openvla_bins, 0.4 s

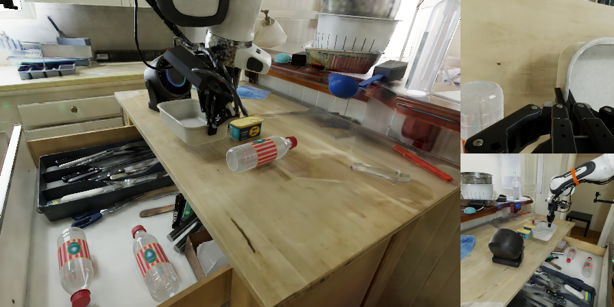R -44 -57 609, -20 76 62, -57 -60 56, 6. Camera 312, 4 -88 -47

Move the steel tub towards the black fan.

127 137 134 128 127 127 0
